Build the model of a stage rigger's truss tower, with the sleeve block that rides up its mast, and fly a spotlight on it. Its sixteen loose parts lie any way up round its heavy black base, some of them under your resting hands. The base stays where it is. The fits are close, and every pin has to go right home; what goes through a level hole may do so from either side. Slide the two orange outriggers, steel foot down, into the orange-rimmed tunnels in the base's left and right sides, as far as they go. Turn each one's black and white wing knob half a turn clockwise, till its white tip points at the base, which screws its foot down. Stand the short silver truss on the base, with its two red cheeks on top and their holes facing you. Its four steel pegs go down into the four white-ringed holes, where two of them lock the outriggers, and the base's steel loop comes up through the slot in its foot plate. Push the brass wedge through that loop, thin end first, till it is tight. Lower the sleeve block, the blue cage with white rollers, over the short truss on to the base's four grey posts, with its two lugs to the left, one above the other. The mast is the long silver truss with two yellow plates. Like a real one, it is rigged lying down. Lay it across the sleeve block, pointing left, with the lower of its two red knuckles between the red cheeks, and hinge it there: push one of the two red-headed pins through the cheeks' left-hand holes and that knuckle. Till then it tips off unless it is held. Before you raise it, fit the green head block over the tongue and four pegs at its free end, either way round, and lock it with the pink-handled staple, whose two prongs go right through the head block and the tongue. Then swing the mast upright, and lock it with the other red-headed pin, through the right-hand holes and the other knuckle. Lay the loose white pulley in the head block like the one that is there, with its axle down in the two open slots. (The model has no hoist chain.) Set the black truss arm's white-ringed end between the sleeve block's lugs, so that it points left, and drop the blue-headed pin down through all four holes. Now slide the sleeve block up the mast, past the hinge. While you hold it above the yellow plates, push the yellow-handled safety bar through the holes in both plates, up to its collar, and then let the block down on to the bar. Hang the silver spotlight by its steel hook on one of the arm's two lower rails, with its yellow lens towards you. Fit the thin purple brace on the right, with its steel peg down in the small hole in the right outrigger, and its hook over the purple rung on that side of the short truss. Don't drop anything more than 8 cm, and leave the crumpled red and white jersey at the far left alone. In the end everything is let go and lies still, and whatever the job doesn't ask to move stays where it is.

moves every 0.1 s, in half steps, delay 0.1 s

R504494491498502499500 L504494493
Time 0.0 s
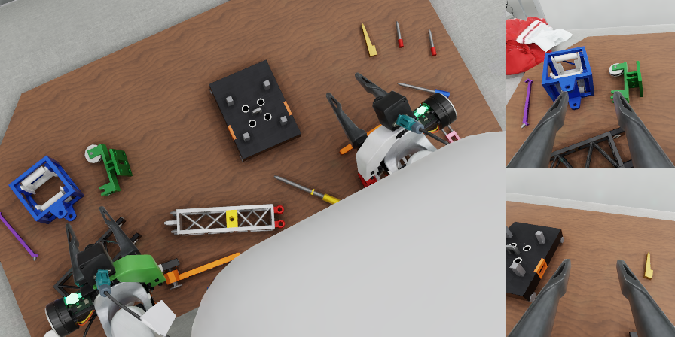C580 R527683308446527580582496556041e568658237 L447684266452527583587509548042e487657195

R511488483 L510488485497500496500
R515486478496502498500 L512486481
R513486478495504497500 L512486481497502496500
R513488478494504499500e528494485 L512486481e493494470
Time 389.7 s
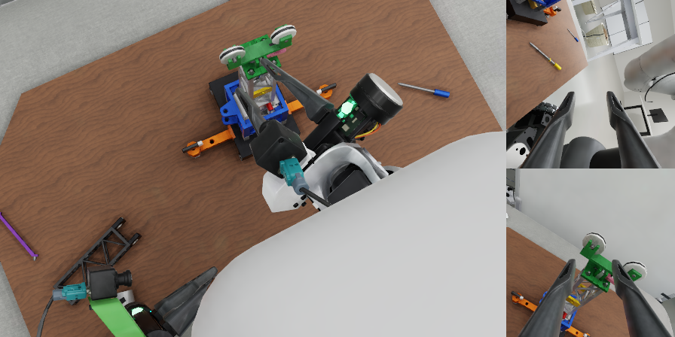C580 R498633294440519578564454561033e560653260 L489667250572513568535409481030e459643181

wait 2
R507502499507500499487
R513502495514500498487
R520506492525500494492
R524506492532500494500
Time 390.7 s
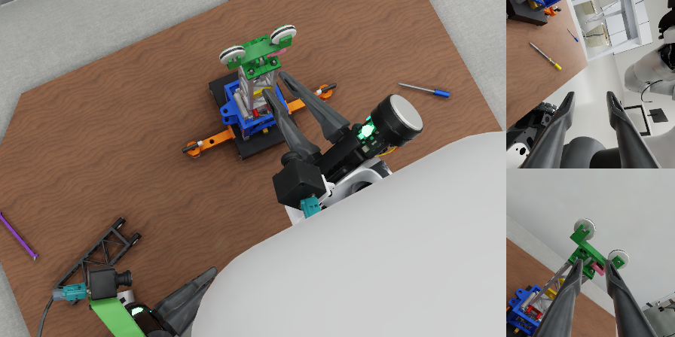C580 R504635293440501580561435546021e570653259 L489667250572513568535409481030e459643181

R517506497519498494500
R522504495529496492500
R517506497520496492500
R518506500520496492500
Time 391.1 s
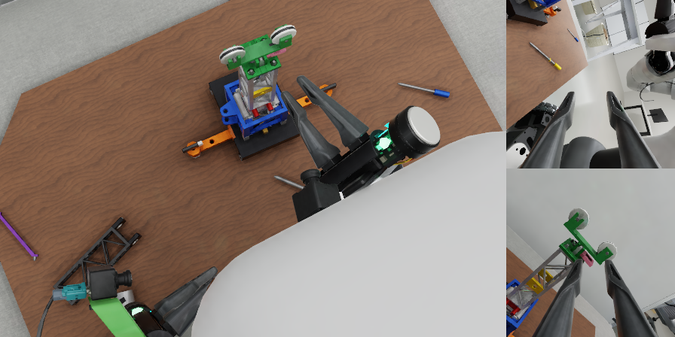C580 R508636292438491578556425535021e578651259 L489667250572513568535409481030e459643181

R523506498528494489500
R518506500520496492500
R518506500520496492500
R522506500526494488500
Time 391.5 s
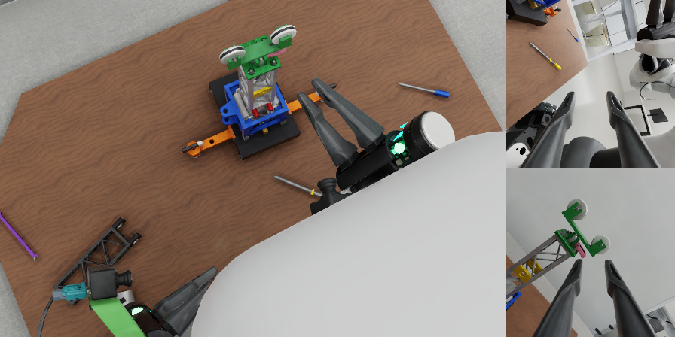C580 R511637291434482573550417525021e584648260 L489667250572513568535409481030e459643181

R518506500518496491500
R519506503519496489500
R523506503527492486500
R519506503519494489500
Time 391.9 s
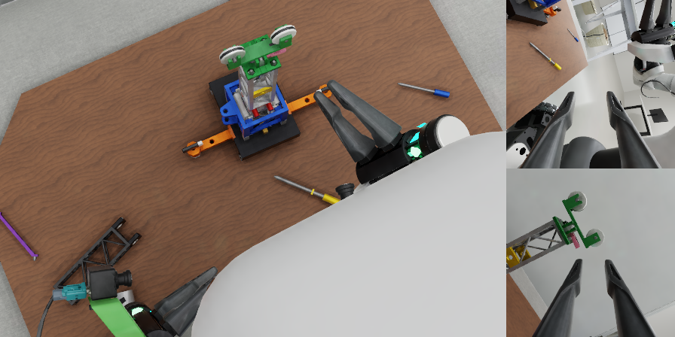C580 R516638292429476567542410512021e590644261 L489667250572513568535409481030e459643181

R519506503519496489500
R523506503525492486500e524480496
R518506504519494489500
R518508504517494488500
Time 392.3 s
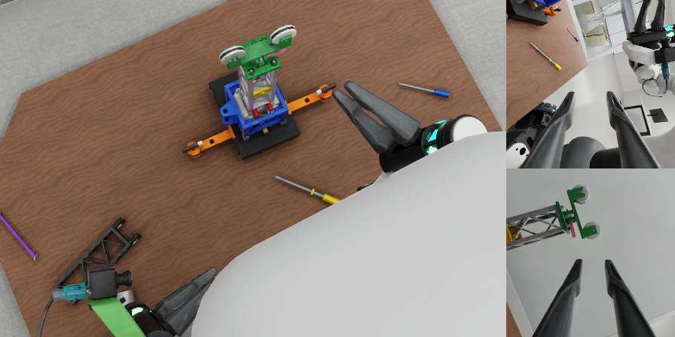C580 R520640292424473559533406500021e595640261 L489667250572513568535409481030e459643181

R522508504523492485500
R518506504517494488500
R518506504517494488500
R522508504521490484500
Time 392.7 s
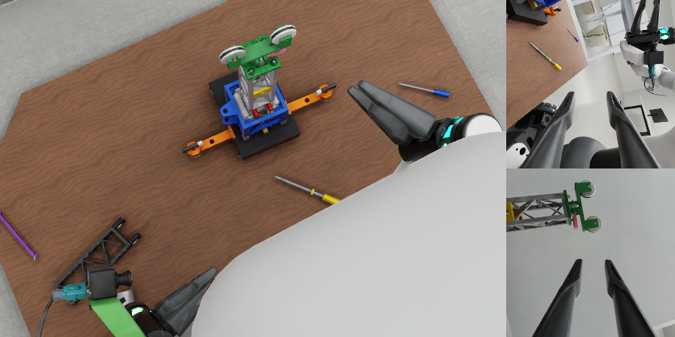C580 R524641293418473551524404489021e598635262 L489667250572513568535409481030e459643181

R518508504516492486500
R518508504516494486500e511490492
R522510506522492482500e513488491
R519510507516494486500
